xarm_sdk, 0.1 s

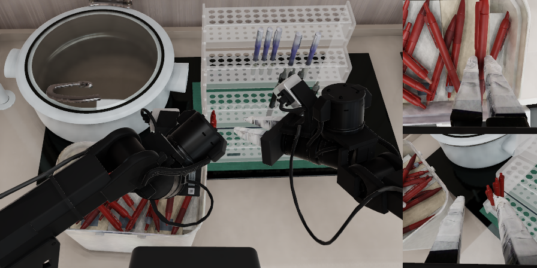R 396 -88 225, 51 76 -40, 73 -63 -26, 34. L 309 35 187, 40 -8 -91, -8 -100 6, 8. Camera -1 -4 854, 52 -1 -86, 0 -100 2
right.set_servo_cartesian([396.3, -87.8, 225.1, -147.2, -61.5, 19.7])
right.set_gripper_position(286)
left.set_servo_cartesian([309.5, 35.2, 187.0, 176.4, -24.0, -3.0])
left.set_gripper_position(71)

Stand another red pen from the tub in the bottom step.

right.set_servo_cartesian([368.9, -106.1, 279.2, -132.1, -54.9, 4.4])
right.set_gripper_position(289)
left.set_servo_cartesian([314.4, 13.7, 225.2, 168.4, -35.3, -9.1])
left.set_gripper_position(0)
